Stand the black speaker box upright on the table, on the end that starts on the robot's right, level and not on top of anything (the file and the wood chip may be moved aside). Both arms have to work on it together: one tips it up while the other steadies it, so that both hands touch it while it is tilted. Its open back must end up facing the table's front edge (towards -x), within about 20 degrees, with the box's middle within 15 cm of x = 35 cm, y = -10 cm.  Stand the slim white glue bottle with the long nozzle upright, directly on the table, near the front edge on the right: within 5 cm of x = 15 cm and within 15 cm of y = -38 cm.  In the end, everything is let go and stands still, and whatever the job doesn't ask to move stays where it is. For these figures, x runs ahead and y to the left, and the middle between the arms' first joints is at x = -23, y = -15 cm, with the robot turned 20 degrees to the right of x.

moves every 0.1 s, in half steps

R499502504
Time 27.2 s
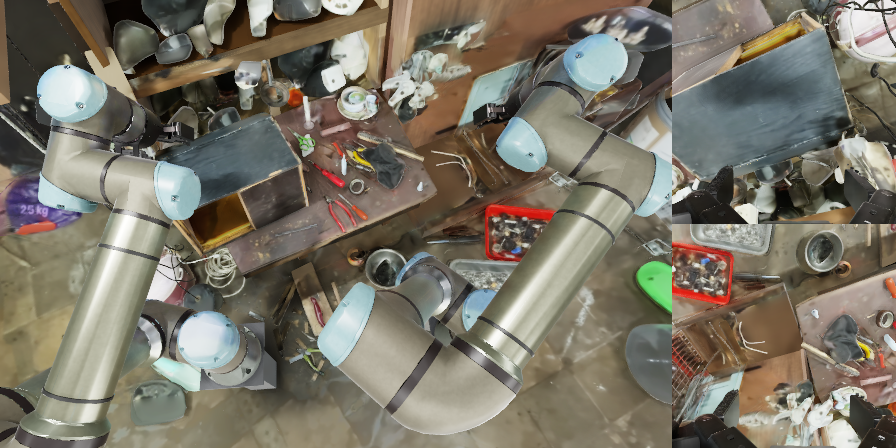C562 R585664399496588547400500493087 L406663388497588547400499495088

R499510516
R498522534500498500500
R492536551498496500500
R486548566498494498500
R473562580498494498500
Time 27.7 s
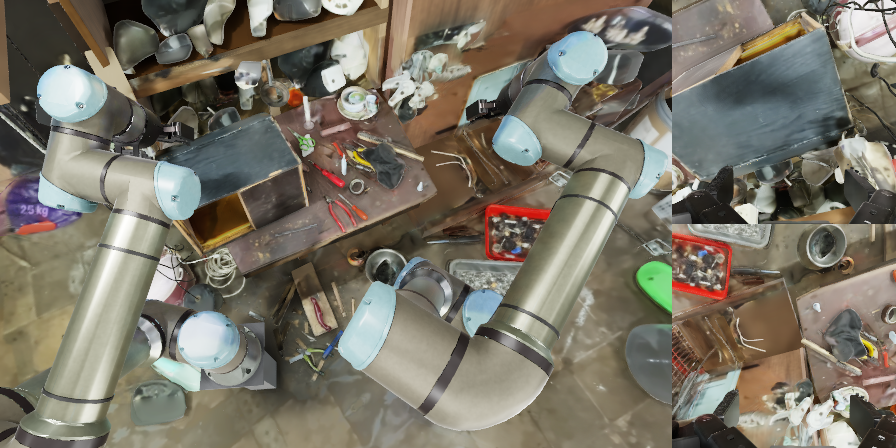C562 R584670409496589546400500491087 L406663388497588547400499495088

R456576592500494498500
R437588596500494498500
R417598596500492498500
R398606591502492498500
R377614581504492499500
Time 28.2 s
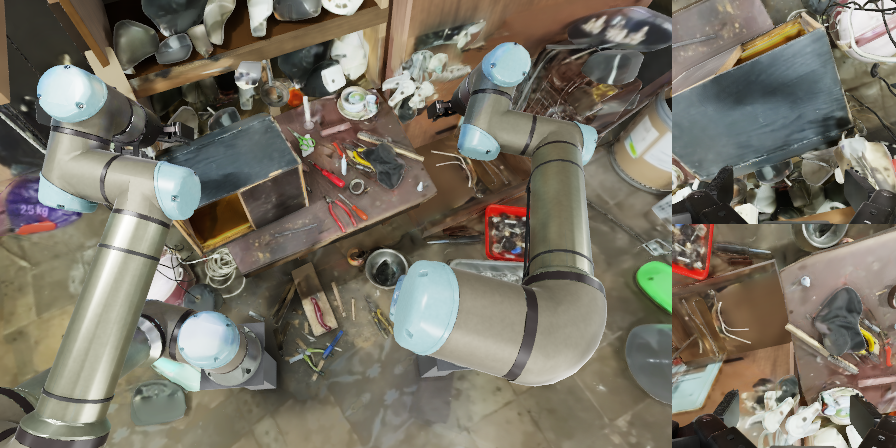C562 R569689428495588546401502486087 L406663388497588547400499495088

R360620565506492499500
R346622549506492499500
R342620529506494501500
R340616509507494503500
R345608489507494503500
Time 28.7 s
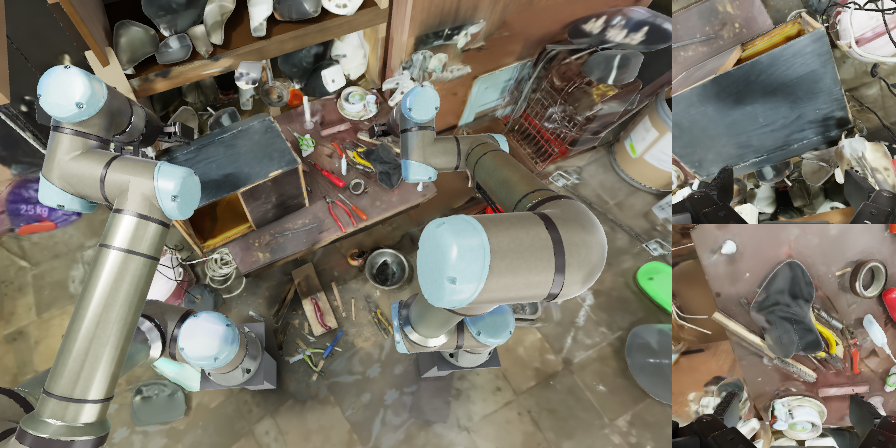C562 R532718438492585551402502480087 L406663388497588547400499495088

R356600475507494503500
R372588466506494503500
R391576461505496505500
R412562461505496505500
R437546468504498503500
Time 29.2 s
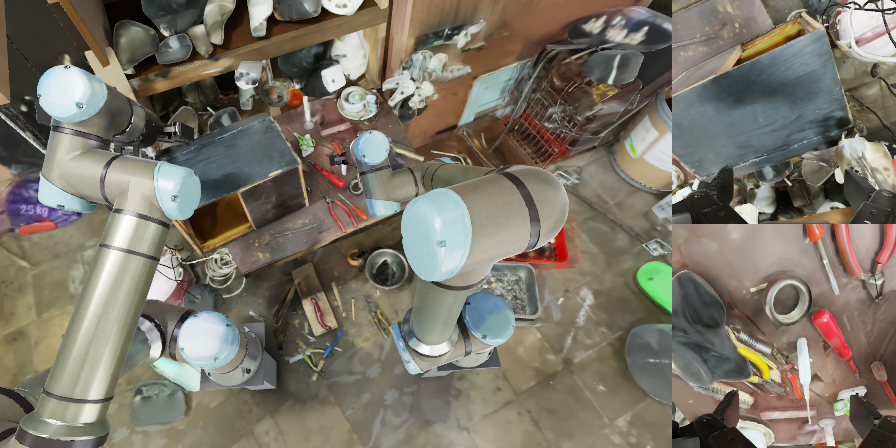C562 R506736431487582555403500477087 L406663388497588547400499495088

R461528479
R483512491
R494504497
hold
hold
hold
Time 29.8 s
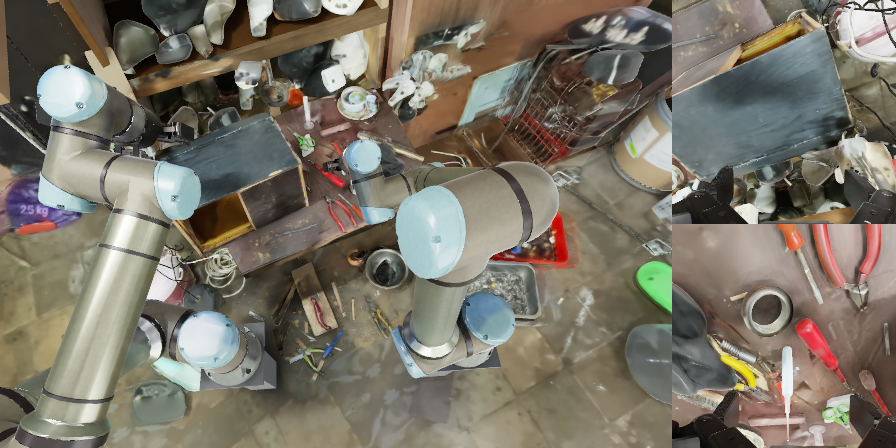C562 R503738429487582555403500476087 L406663388497588547400499495088

R499510506500498502479
R499518514500498502479
R500526522500500500480
R500522520
R498520522502500500482
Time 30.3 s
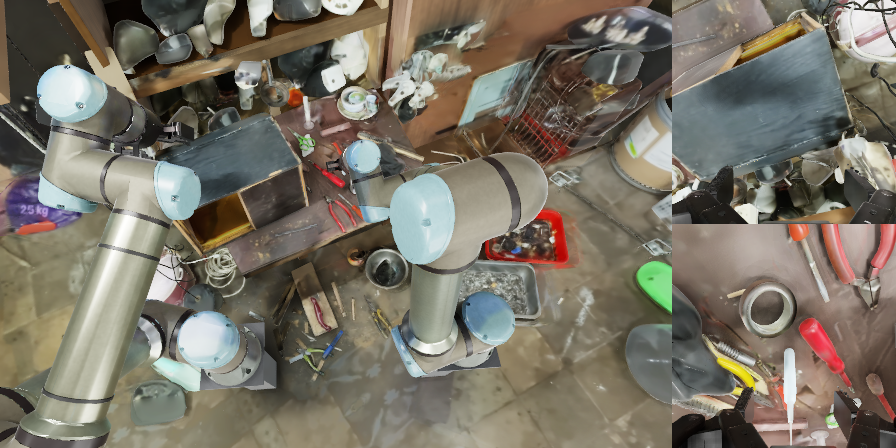C562 R503742432486582555403500476066 L406663388497588547400499495088

R496520520502500500482
R498524524500500500483
R499520518
R497520518500500500495
R497520518502500500495
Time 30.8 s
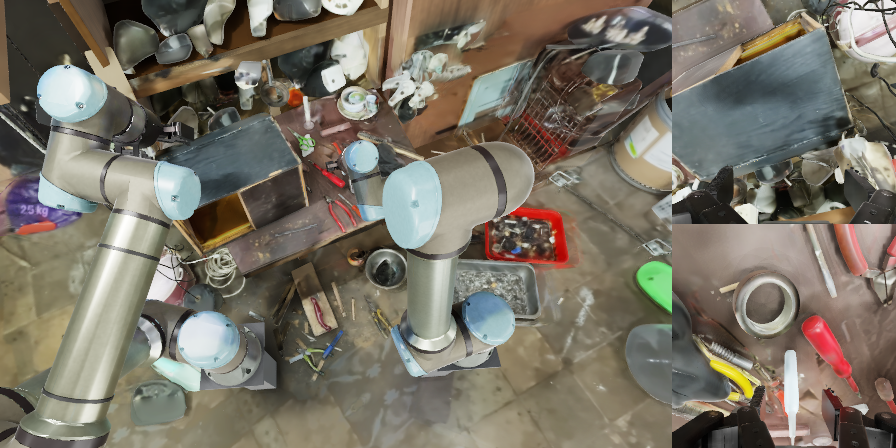C562 R502747436486582555403500476046 L406663388497588547400499495088

R496520520
R497520518
R497522518
R497522518500500500494
R497518516500500500494
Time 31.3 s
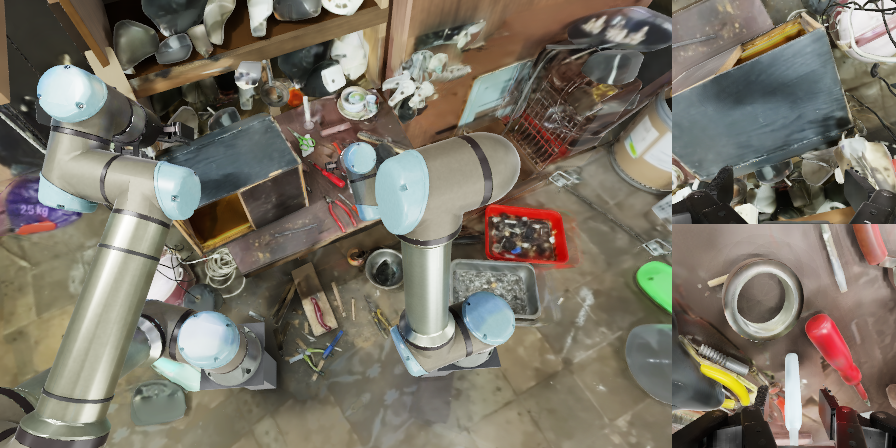C562 R501752439486582556403500476041 L406663388497588547400499495088

R497514514500500500493
R500514512
R500508510500500500463
R501502506500500500463
R500498502500500500465
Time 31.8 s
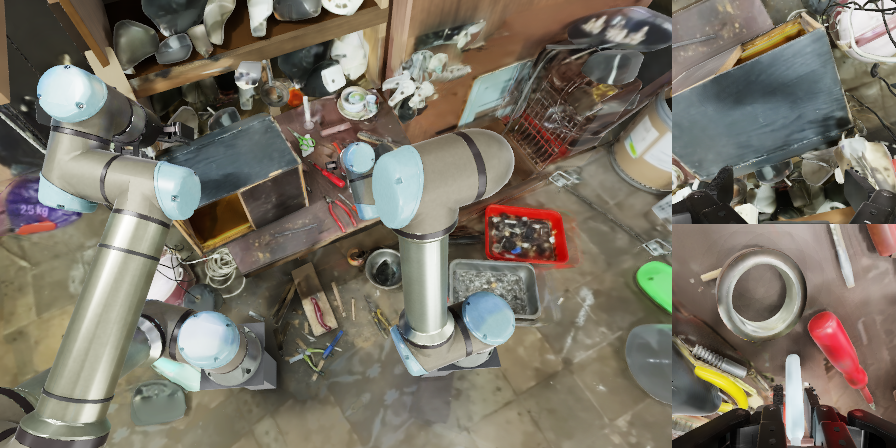C562 R501755441486582556403500476013 L406663388497588547400499495088

R500500502500500500481
R500500502500500500493
R500500502500500500493
R500500500500500500493
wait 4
R500492500
R500484500
R500456500
R500436502
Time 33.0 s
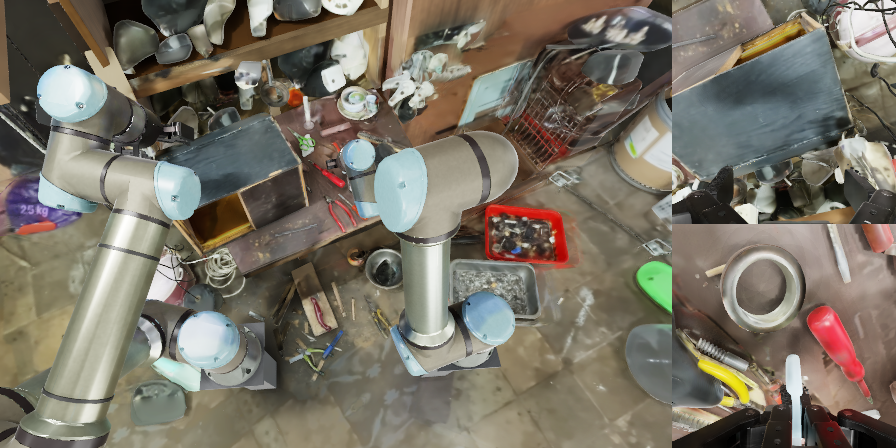C562 R501750441486582555403500476007 L406663388497588547400499495088

R500412502
R500406502
R500434500
R500472500
hold
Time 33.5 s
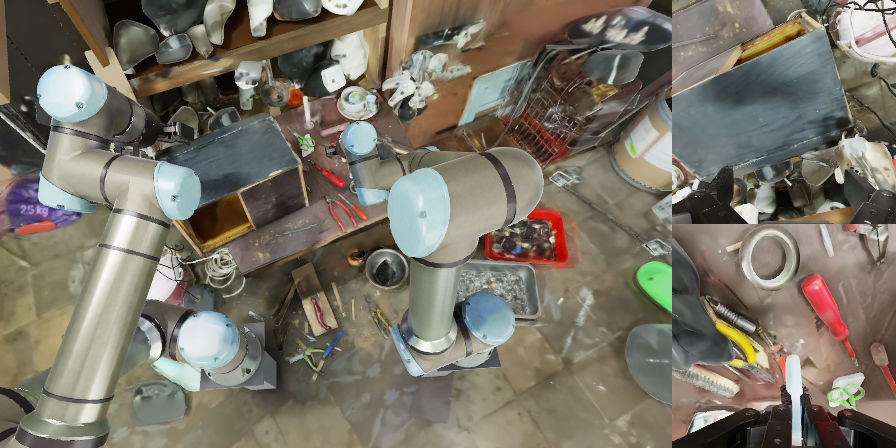C562 R501737441486582556403500476007 L406663388497588547400499495088

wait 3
R517506485500502500493
R557520448500510500493
R604532401500520500493
R629540367500526500493
R619538366500524500493
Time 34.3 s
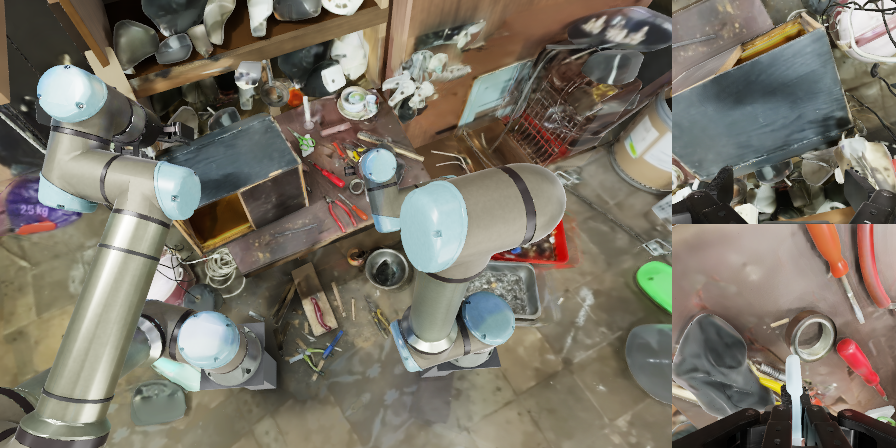C562 R518743423493582556401500487007 L406663388497588547400499495088

R582526399502518500493
R537510452502508500493
R510500490
hold
hold
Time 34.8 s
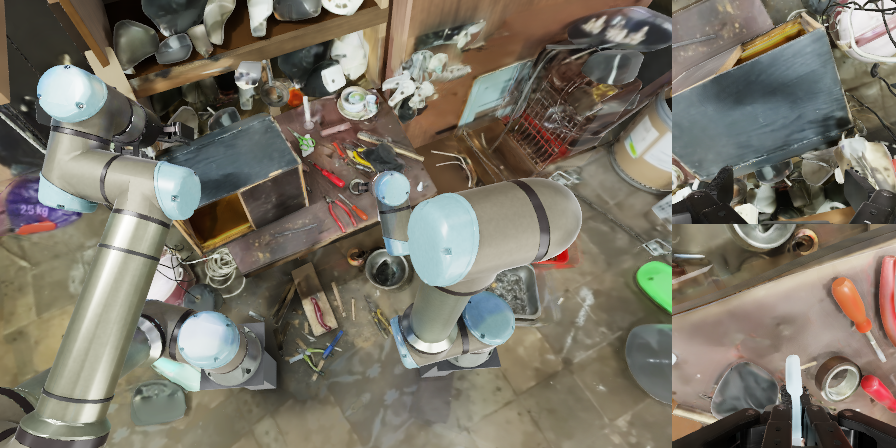C562 R526746414496582557400500493007 L406663388497588547400499495088

hold
R500510500
R500520500
R500528500
R500528498
R500526498
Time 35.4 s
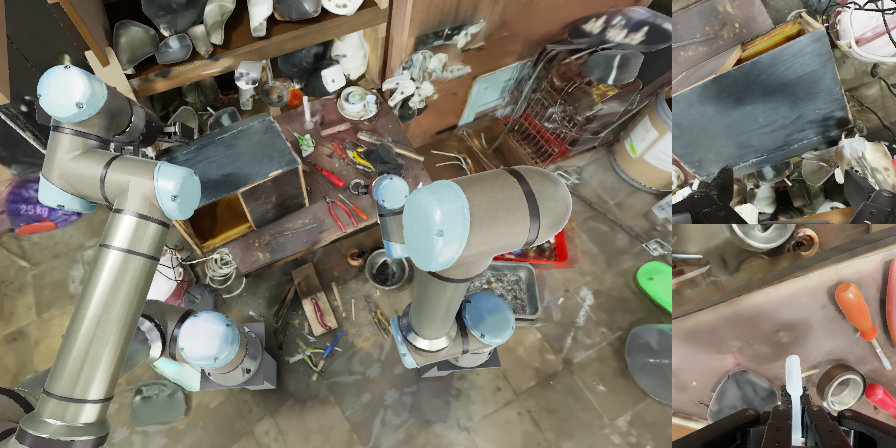C562 R526750414496582558400500493007 L406663388497588547400499495088

R500524498
R500518500
R500516498
R500516498
R500516498
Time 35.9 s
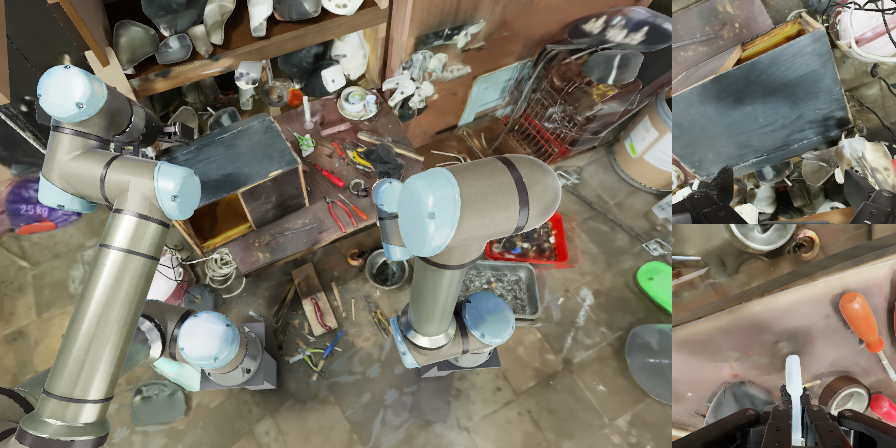C562 R526754414496582558400500493007 L406663388497588547400499495088

R500510498498500500533
R500506498498500500533
R500502498500500500533
R500500502500500500521
R500500500500500500508
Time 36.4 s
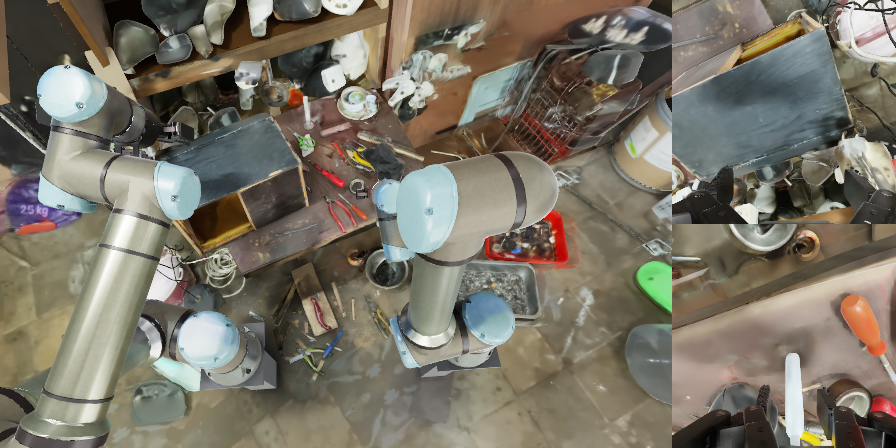C562 R526754414496582557400500493040 L406663388497588547400499495088

hold
hold
hold
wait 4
R501488492
R501476484
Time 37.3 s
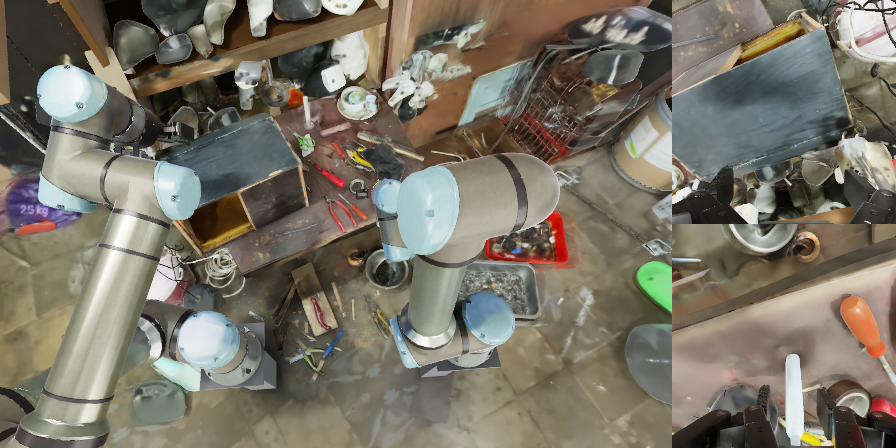C562 R526753413496582557400500493040 L406663388497588547400499495088

R502454468
R501442460
R489426449500502508500
R477420449499502514500
R459426456501502527500
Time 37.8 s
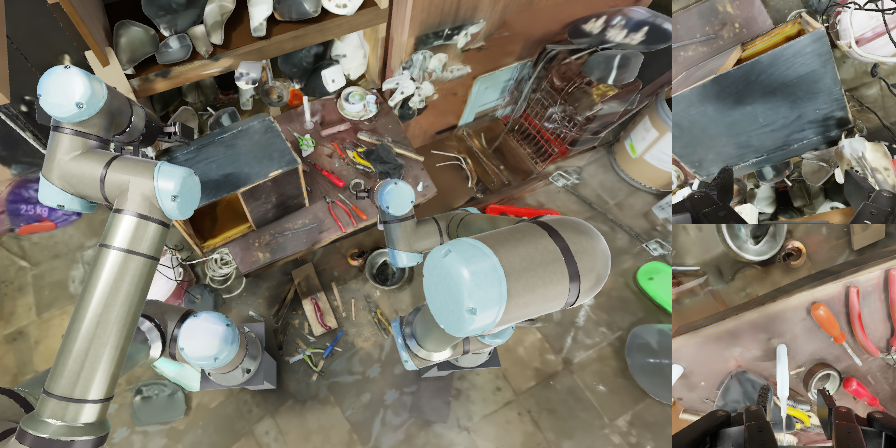C562 R524739403492582557400494494040 L406663388497588547400499495088

R451438466502502535500
R442448475502504543500
R439450476500504543500
R437450478500504543500
R437450476500504543500
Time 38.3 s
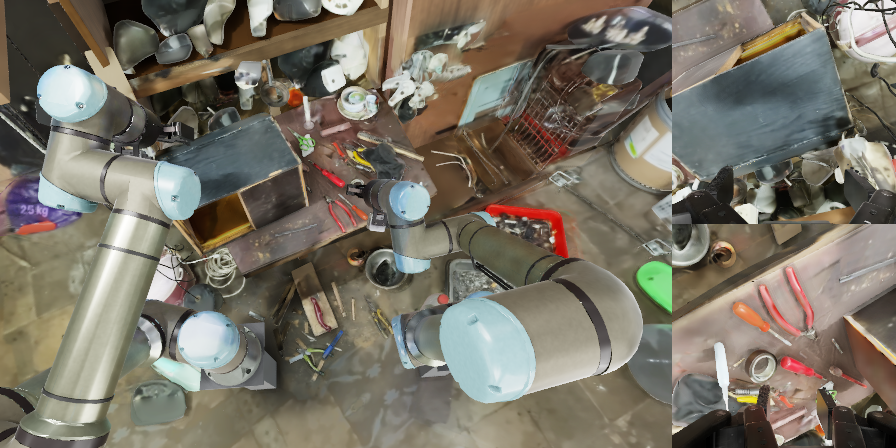C562 R510726397468574559407463496040 L406663388497588547400499495088

R437448478502506543500
R437448478502506543500
R437448478502504543500
R437448476500502543500
R437450476500504543500
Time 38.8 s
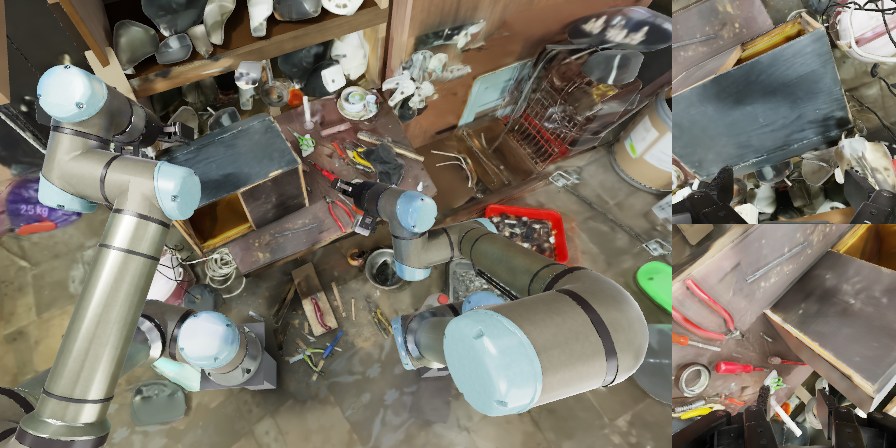C562 R498715393449560561423436498040 L406663388497588547400499495088

R435450476500504543500
R435450476500504543500
R437450476500504543500
R437450476500504543500
R437450476500504545500
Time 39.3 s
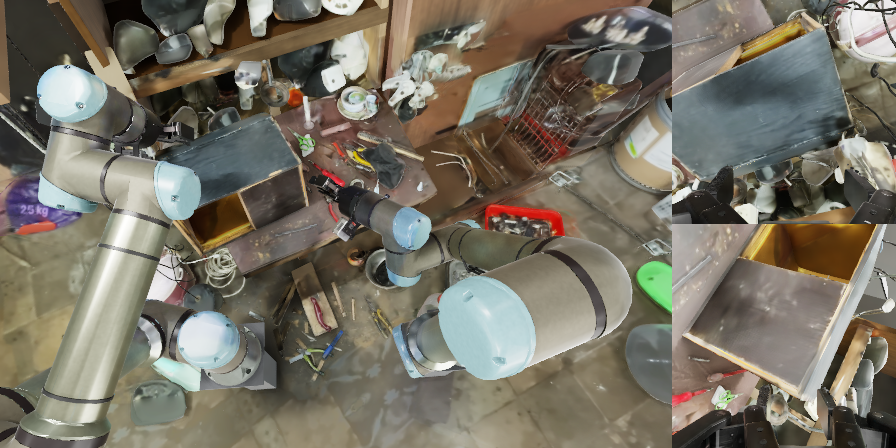C562 R482702387433537564452412500040 L406663388497588547400499495088

R437448478502504543500
R437448478502504543500
R437448478502504543500
R439448478500504543500
R439450478500504543500
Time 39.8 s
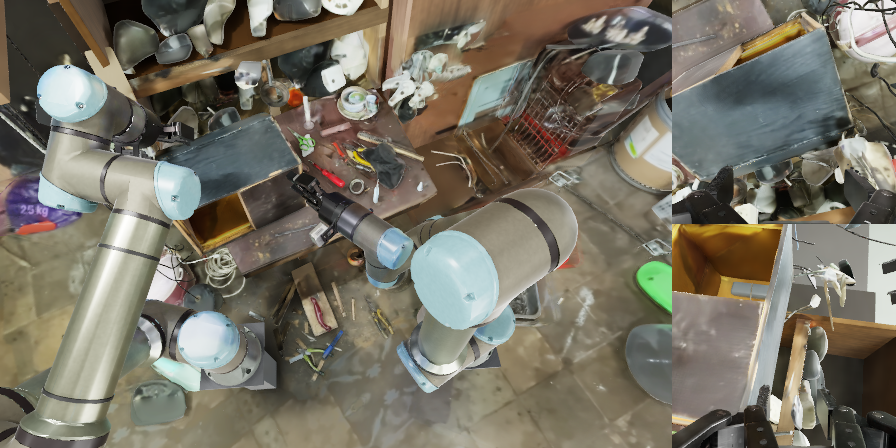C562 R468690382426512567485401500040 L406663388497588547400499495088

R437448478500504543500
R458470486501502529500
R481488494500500512500
hold
hold
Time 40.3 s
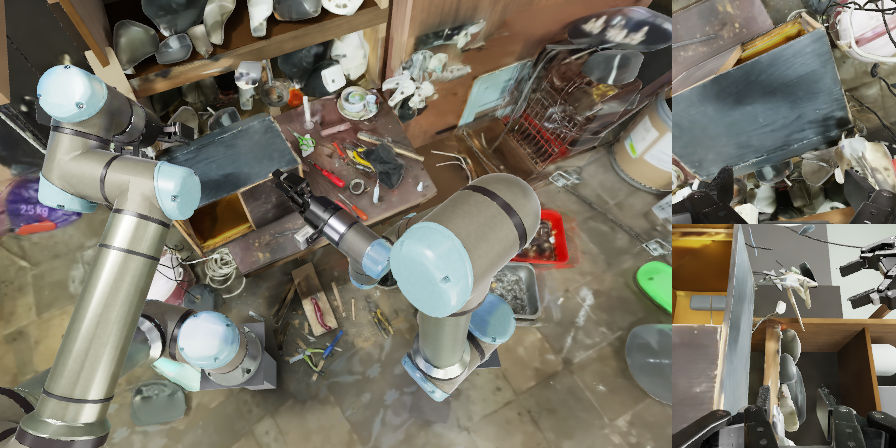C562 R462685380426500567500400500040 L406663388497588547400499495088

hold
hold
R483506503
R434522506
R369548502
R319576480
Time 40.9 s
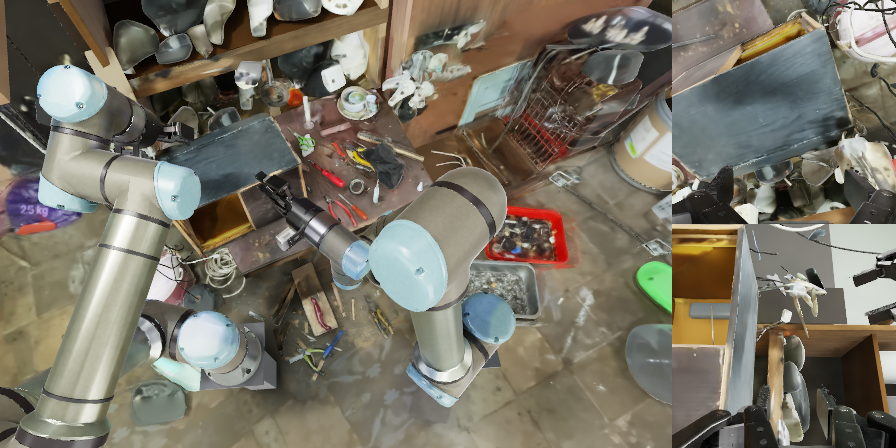C562 R447690381426500568500400500040 L406663388497588547400499495088

R306598449
R328602427
R385578438
R447540466
R487510492
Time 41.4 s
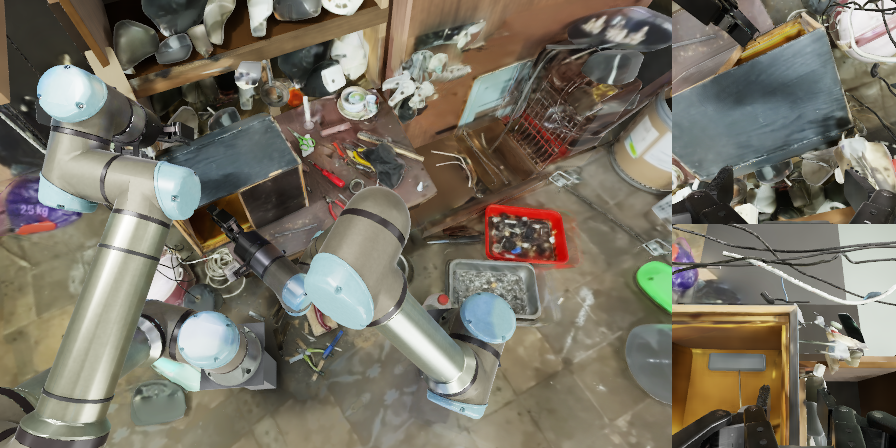C562 R419706370426500567500400500040 L406663388497588547400499495088

hold
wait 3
L503502505498496498500
L509504508499492494500
L514506513498486491500
L517508517496482487500
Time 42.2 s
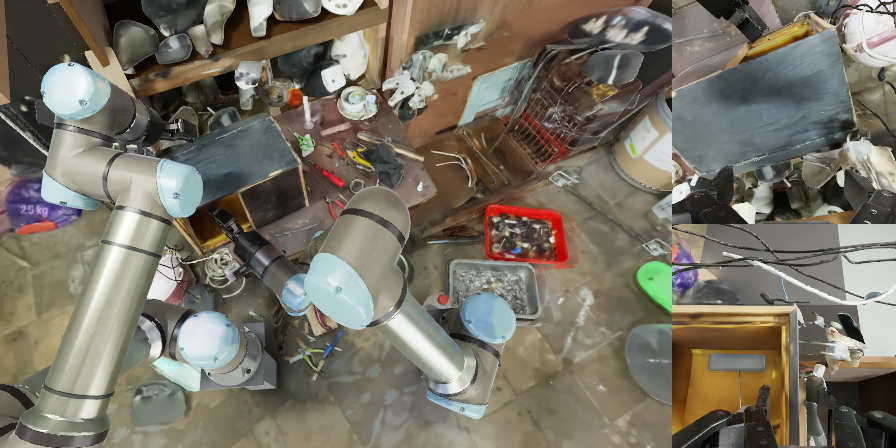C562 R419706370426500567500400500040 L407664390498589546401503489088

L520512522494478487500
L524514525493474482500
L527514528493470482500
L531516532492466478500
L535518533492464478500
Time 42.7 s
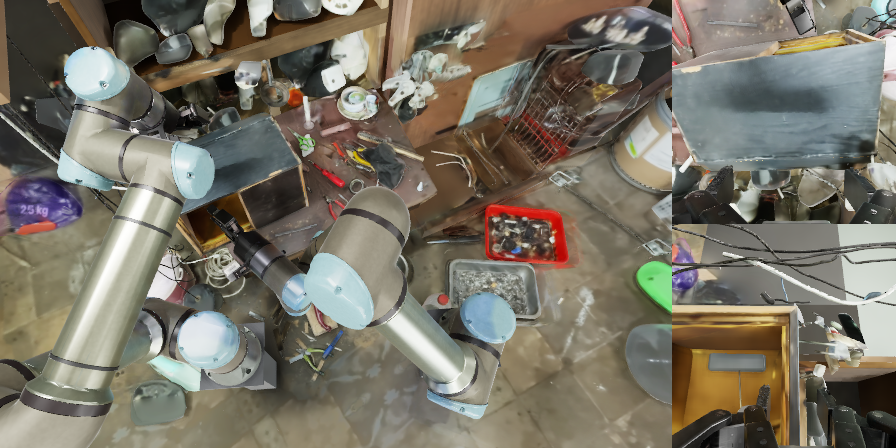C562 R419706370426500567500400500040 L413667396501591541407516466088

L538522536490462478500
L540524536490458478500
L542526538488456477500
L544528539488452477500
L548530539486452477500
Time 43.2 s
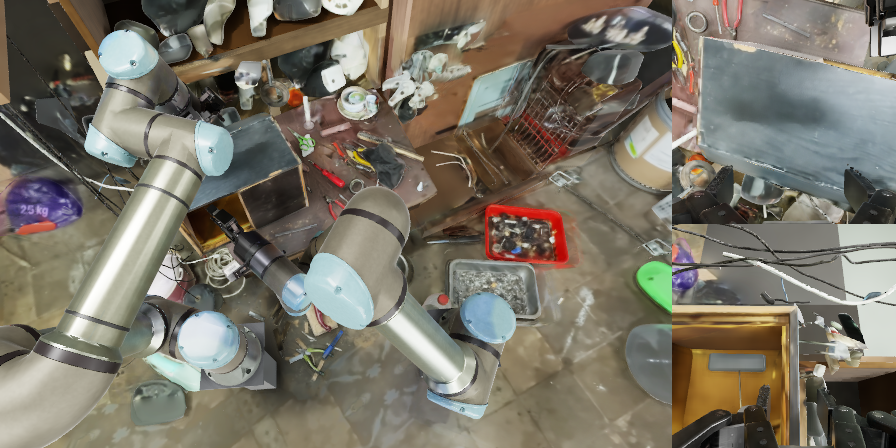C562 R419706370426500567500400500040 L422673404504594533428526436088

L550532538486450477500
L550534538486450479500
L550536536485448481500
L550536536485448481500
L551538534485448483500
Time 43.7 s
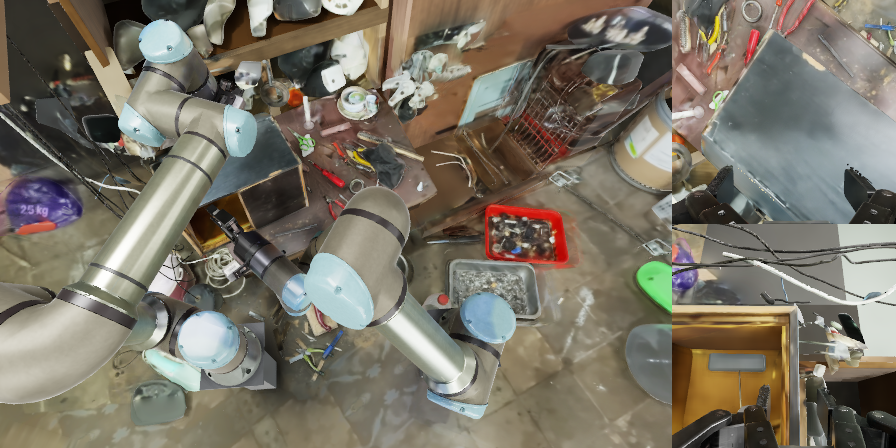C562 R419706370426500567500400500040 L433682412508597525464526410088

L549538534485448483500
L549540532485450485500
L547538529484450487500
L546538527484452489500
L544538525484454489500
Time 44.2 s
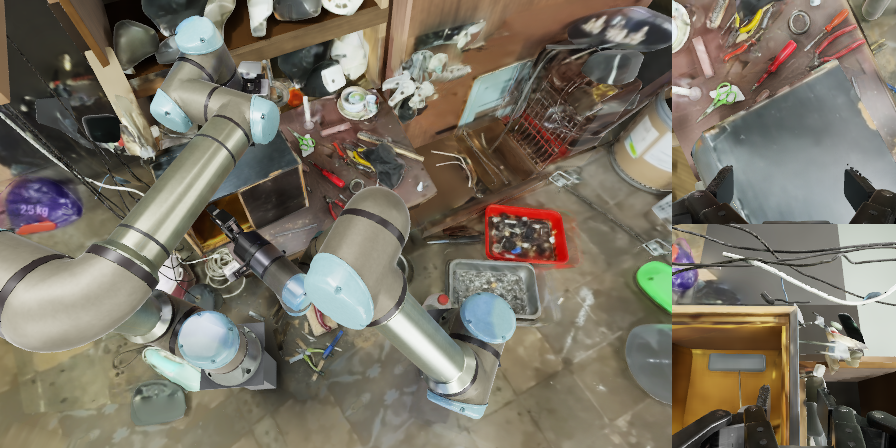C562 R419706370426500567500400500040 L444691419510598516505515401088

L541538522485458491500
L541534520487460493500
L537532517489464494500
L534528514489466494500
L528526513491470496500
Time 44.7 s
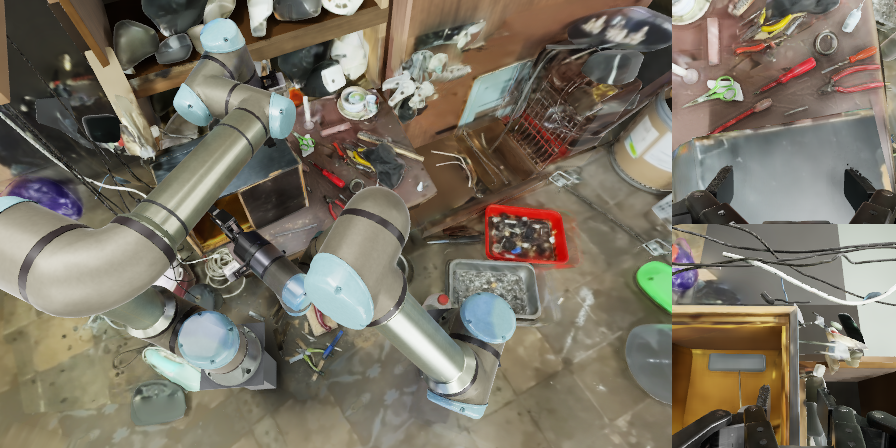C562 R419706370426500567500400500040 L452698423512599509535505406088

L524522511491474496500
L519520508492480499500
L515514507494486497500
L509508504498492500500
L504502503
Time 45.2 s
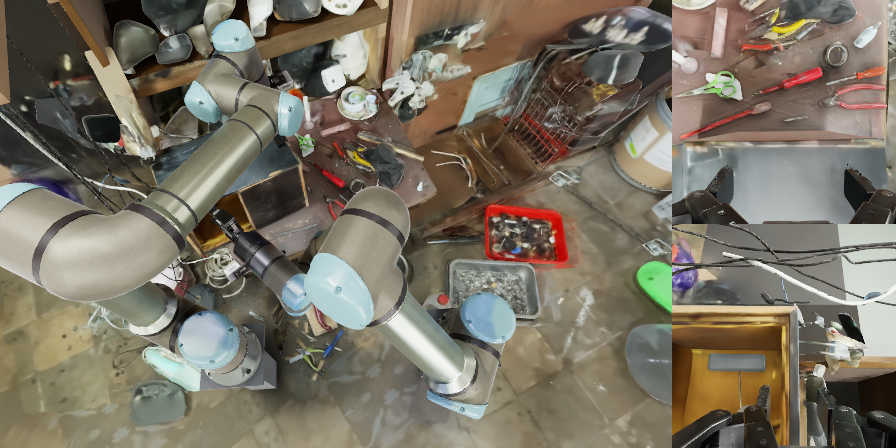C562 R419706370426500567500400500040 L456701424512599506546500411088

hold
hold
hold
hold
L500502500500500500460
L500504500500500500460
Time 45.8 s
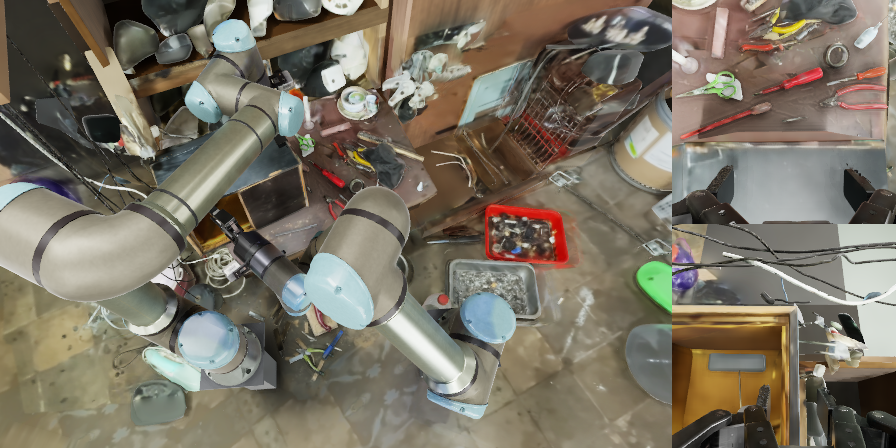C562 R419706370426500567500400500040 L456701424512599507546500411078

L500506500500500500460
L500508500500500500460
L500508500500500500460
L500506500500500500460
L500506500498500500468
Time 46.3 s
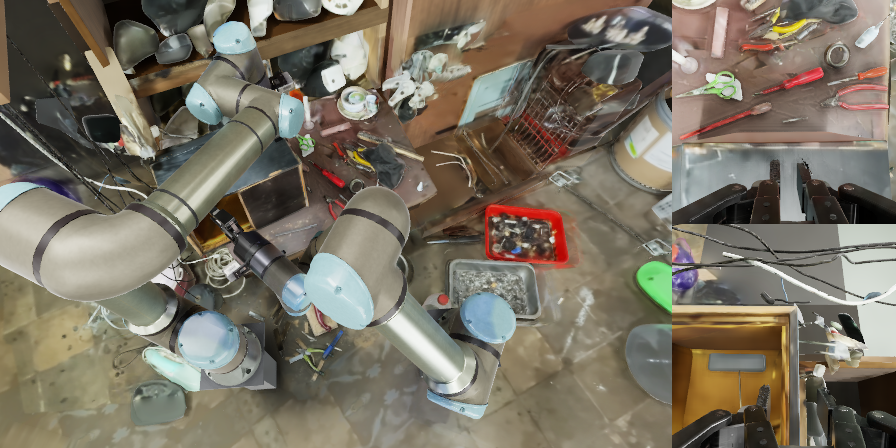C562 R419706370426500567500400500040 L456702424512599507546500411012

L498506500498500500485
L500506498500500500493
L500504498
L500506498
hold
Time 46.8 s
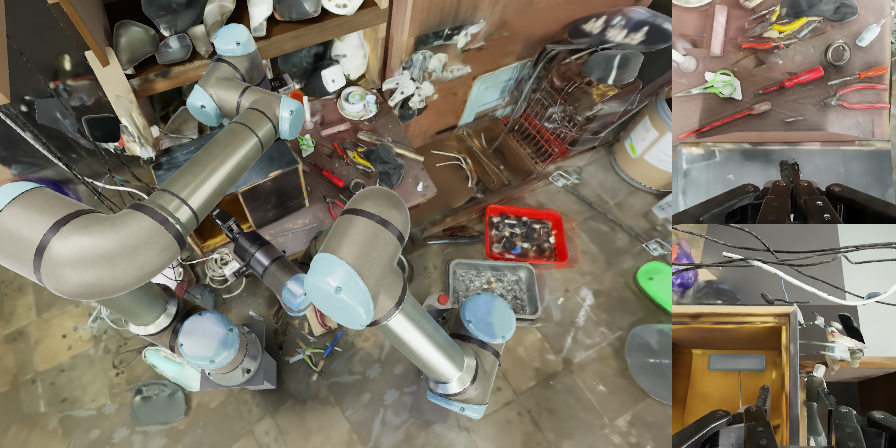C562 R419706370426500567500400500040 L456704424512599507546500411001

L500504500
L500504500
L500506500
L500506500
L500506500
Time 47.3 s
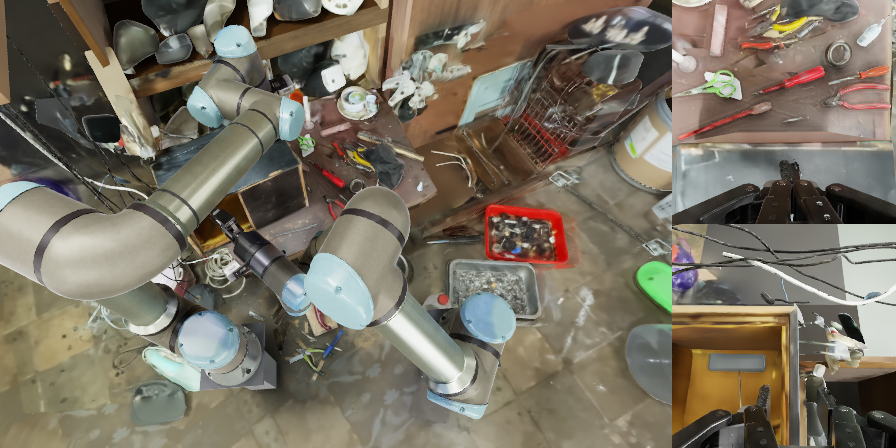C562 R419706370426500567500400500040 L456704424512599507546500411001

L500506500
L500506498
L500506498
L500506498
L500506500
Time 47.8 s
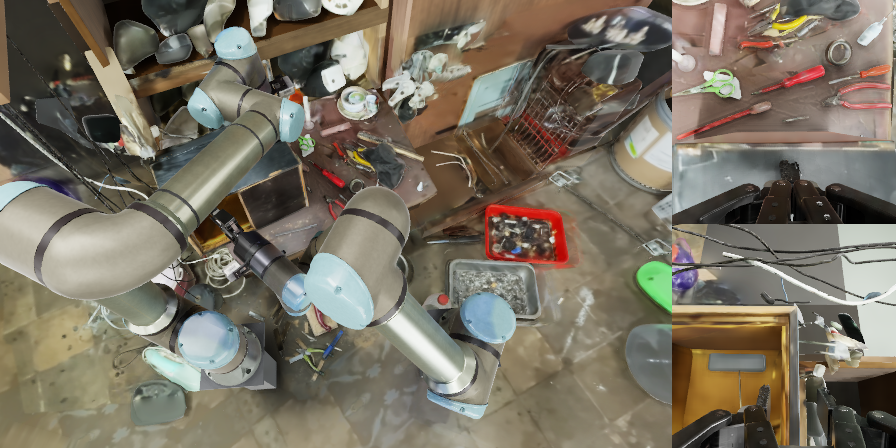C562 R419706370426500567500400500040 L456705424512599507546500411001

L500506500
L500506500
L500506500
L500500500
hold
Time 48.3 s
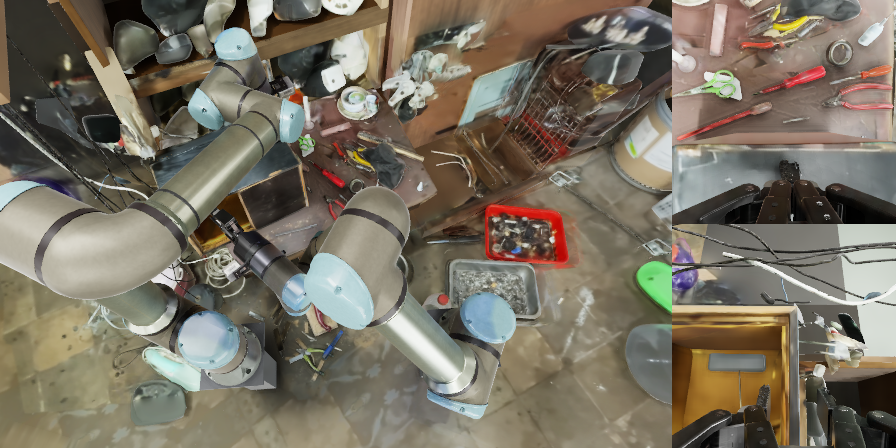C562 R419706370426500567500400500040 L456706424512599507546500411001

L500498500
hold
hold
hold
hold
R490500508500500500494 L500500498
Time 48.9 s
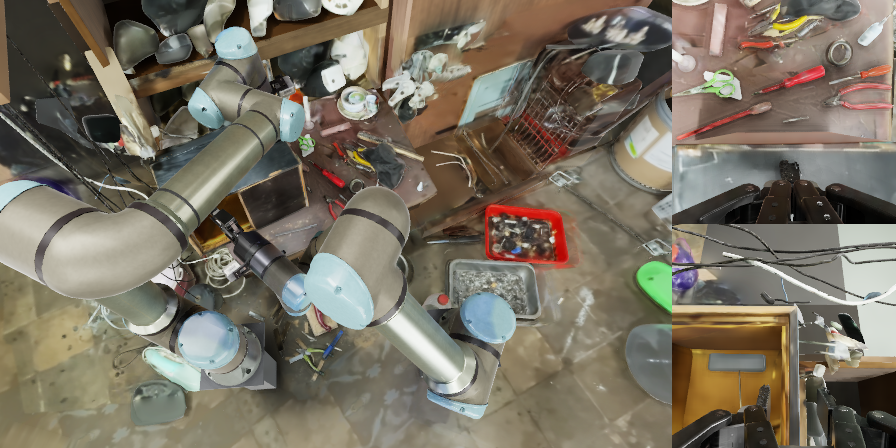C562 R419706370426500567500400500040 L456705424512599507546500411001

R483500515500500500494 L500498498
R476500522500500500494
R479500523 L500496500
R479500523 L500494500
R482500519 L500494500
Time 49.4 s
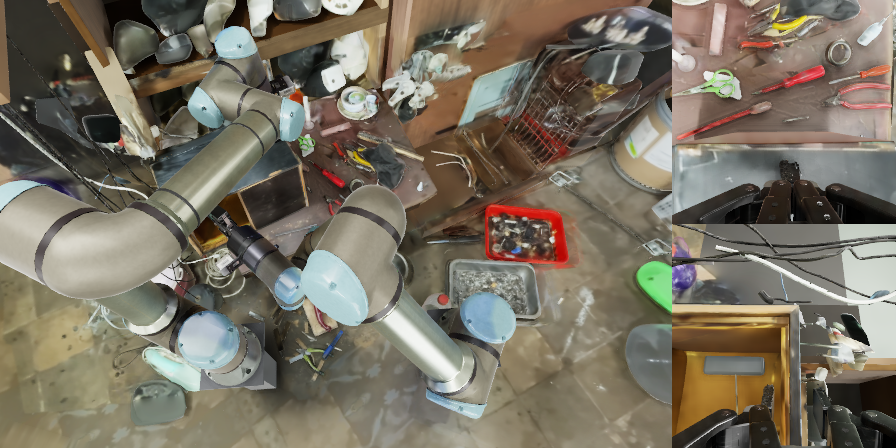C562 R415706373426500567500400500034 L456705424512599506546500411001

R485500517 L500496498
R487500516 L500496500
R487500516 L500496500
R487502514
R492502511
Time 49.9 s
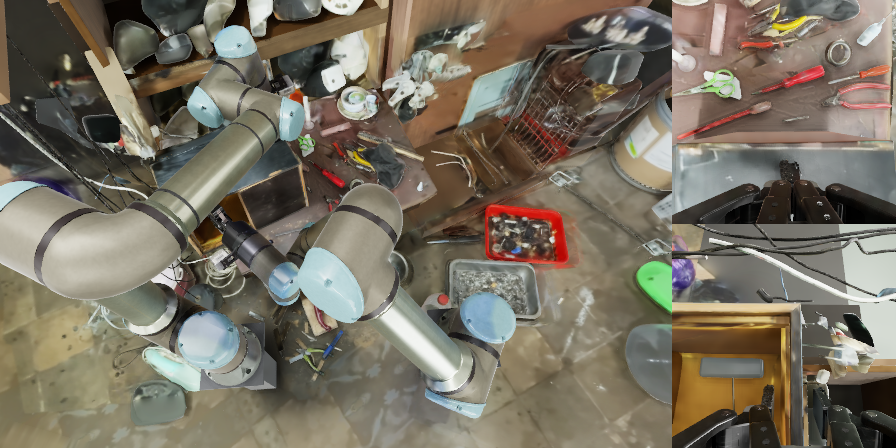C562 R411706377426500567500400500034 L456705424512599507546500411001

R494502509
R494500509
R492500511
R492500511
R494500509
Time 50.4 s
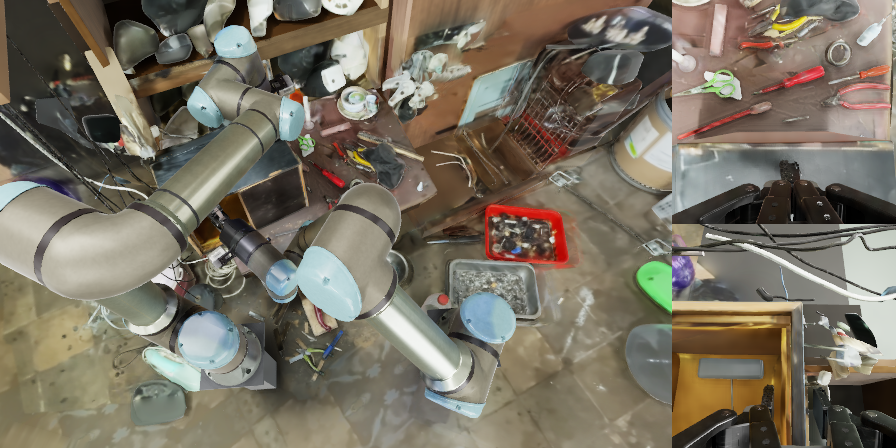C562 R409706378426500567500400500034 L456705424512599507546500411001

R494500509
R495500507
R495500507
R497500506
R497500507
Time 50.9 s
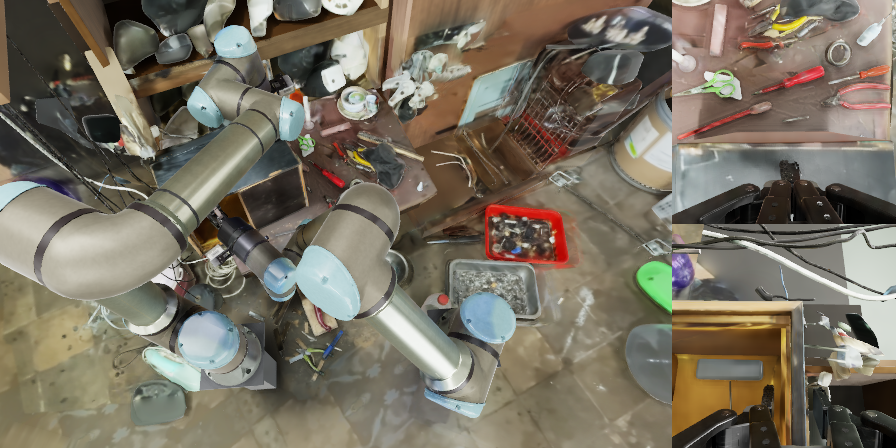C562 R408706379426500567500400500034 L456705424512599507546500411001

R497500507
R497500507
R497502506
R497502506
R497500506
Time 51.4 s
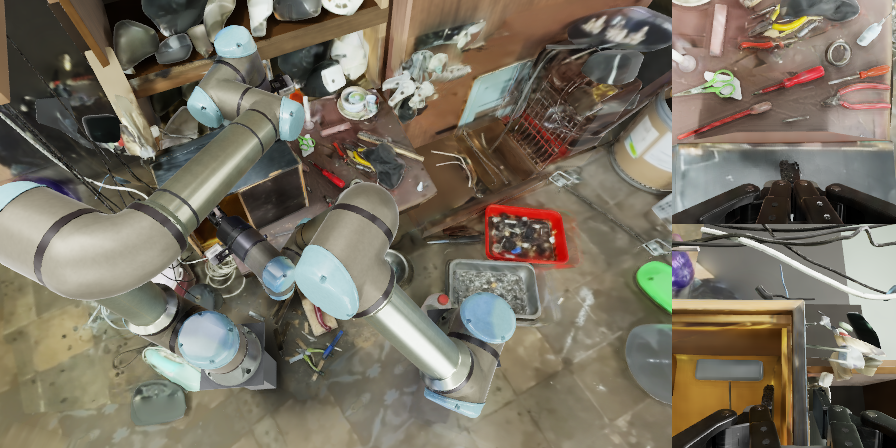C562 R407706380426500567500400500034 L456705424512599507546500411001

R497500507
R497500507
R497500507
R497500506
R497500504500500500466
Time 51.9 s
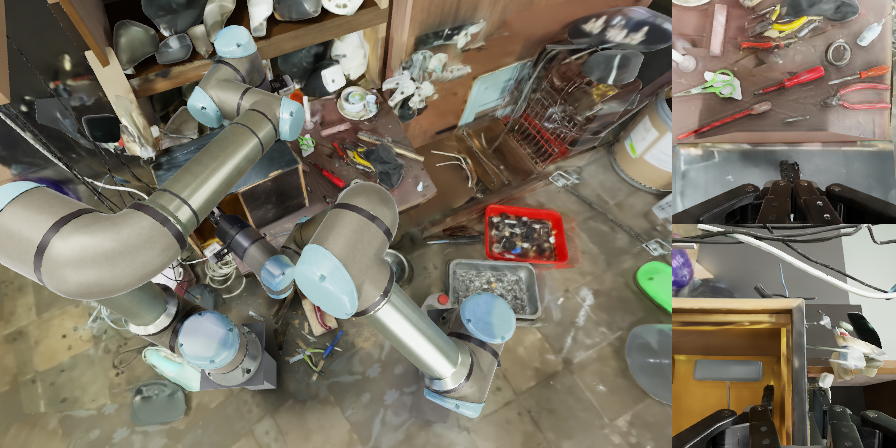C562 R407706381426500567500400500034 L456705424512599507546500411001

R500500502500500500466
R500500502500500500468
R502500502500500500483
R502500502500500500490
R502500502500502500490
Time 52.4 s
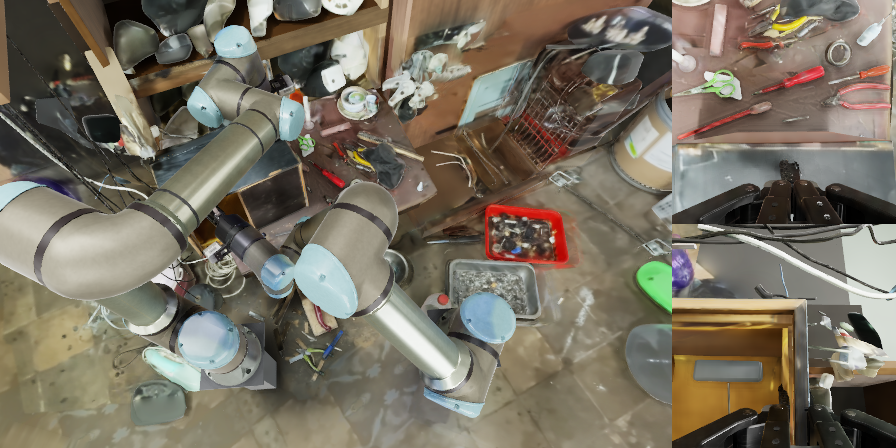C562 R406706381426500567500400500011 L456705424512599507546500411001

R502500502500502500490
hold
hold
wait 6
R508492501498498502490 L507498503
R518484503497496506490 L513498507498498502500
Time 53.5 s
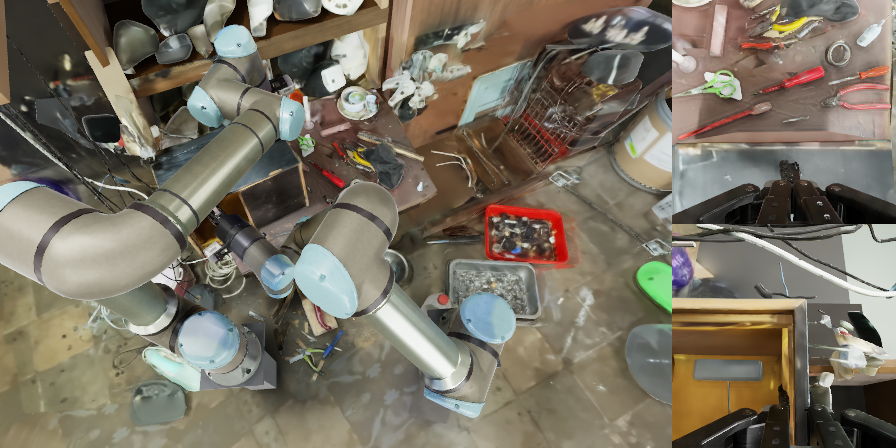C562 R407706381426500567501400501011 L456704424512599507546500411001

R526478505497496507490 L519498510497496504500
R528472503496498509490 L519500510497496506500
R526470503496498509490 L521500510497496504500
R528466503496498509490 L521500510497496504500
R528466503498496510490 L519500510
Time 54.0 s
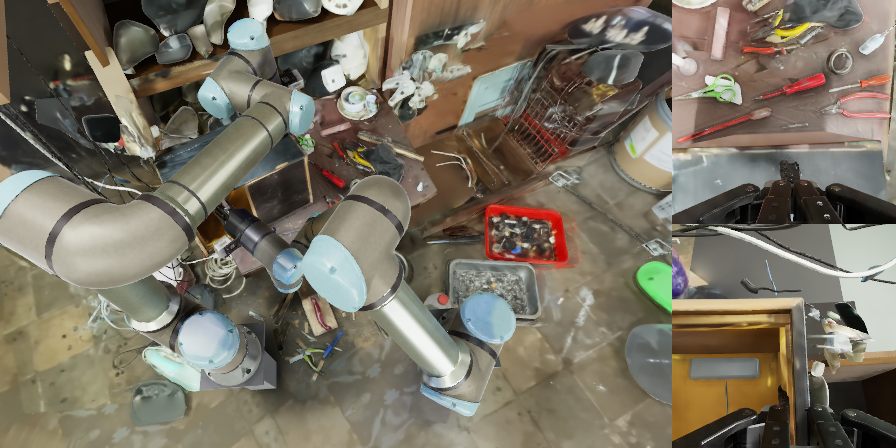C562 R413702382424499565506400505011 L461703426509599505549500413001

R526466503498496510490 L517500509499498504500
R526466505498496512490 L516502511497498504500
R526468505496498511490 L518504512497496506500
R528468505496498511490 L520504512497496506500
R527468507496498509490 L520502512497496506500
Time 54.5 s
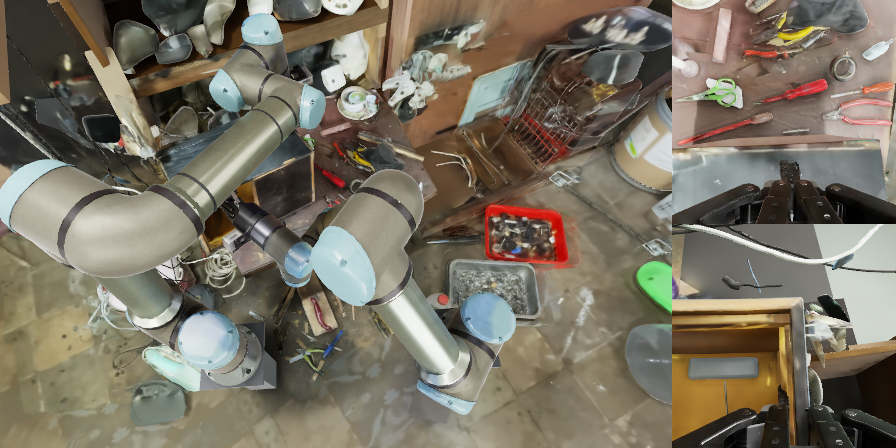C562 R418698384423496564512401509011 L465703429506600504551500414001

R529466507498496510490 L518502512
R529468507496496509490 L518504512497498504500
R529468506496498509490 L518504512497498504500
R524472504496498509490 L516504511
R521472506498498510490 L514504511497498504500
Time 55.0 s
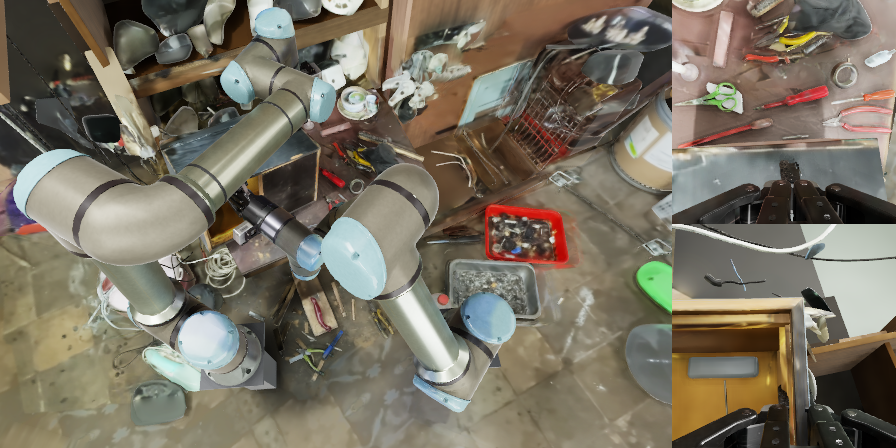C562 R424693386422494562517402513012 L469703431504600502553500415001

R522470510498498512490 L516506511
R524470513496500511490 L518506512497500506500
R526470513496500511490 L518506512
R526470511496500509490 L518506512497500506500
R526470511496500509490 L518506512
